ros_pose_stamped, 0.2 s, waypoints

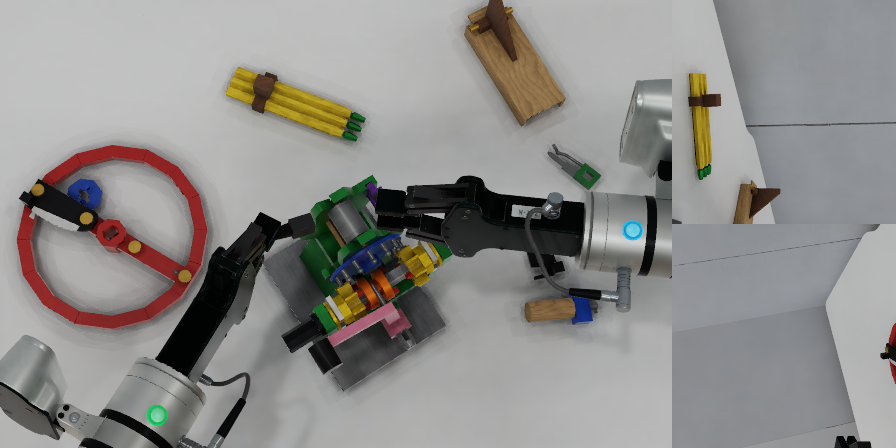R 369 -1 217, 24 97 -10, -16 -6 -99, 20. L 370 97 196, 81 -54 -23, 20 -12 97, 3. Camera 165 64 935, 27 -3 -96, -11 -99 0
right_pose: {position: {x: 0.3691, y: -0.0012, z: 0.2173}, orientation: {x: -0.727, y: 0.142, z: -0.034, w: 0.671}}
right_gripper: {position: 0.0198}
left_pose: {position: {x: 0.3697, y: 0.0966, z: 0.1964}, orientation: {x: 0.690, y: 0.376, z: 0.288, w: 0.548}}
left_gripper: {position: 0.0032}

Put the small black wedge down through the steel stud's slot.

right_pose: {position: {x: 0.3695, y: -0.0010, z: 0.2171}, orientation: {x: -0.728, y: 0.141, z: -0.035, w: 0.670}}
right_gripper: {position: 0.0195}
left_pose: {position: {x: 0.3762, y: 0.0745, z: 0.2108}, orientation: {x: 0.634, y: 0.389, z: 0.268, w: 0.613}}
left_gripper: {position: 0.0000}
